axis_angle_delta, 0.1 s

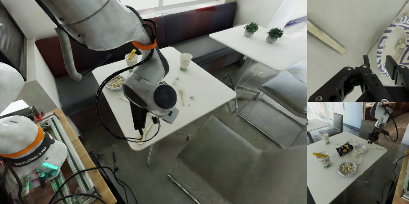R 464 -102 72, 25 45 -86, 39 76 51, 32. Camera 176 -430 646, 44 49 -75, 75 -67 1

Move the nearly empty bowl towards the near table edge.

position: 0.8 1.1 0.1; rotation: 0.80 -0.27 -0.54 4.7; gripper: 3.2
